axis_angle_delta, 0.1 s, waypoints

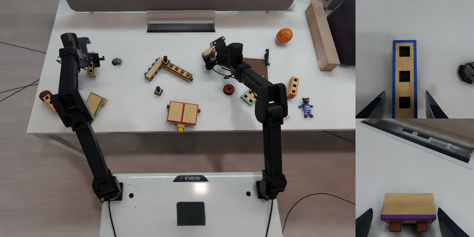R 642 -122 32, 72 49 -49, 56 -83 0, 81. L 577 460 54, 50 6 -86, 12 -99 0, 50. Camera -42 57 907, 36 -1 -93, -1 -100 1

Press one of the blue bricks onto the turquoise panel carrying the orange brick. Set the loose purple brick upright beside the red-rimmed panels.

right position: 0.8 0.3 -0.9; rotation: -0.59 0.21 -0.78 0.7; gripper: 8.1
left position: 0.7 0.0 -1.5; rotation: -0.50 0.33 0.80 1.0; gripper: 5.0
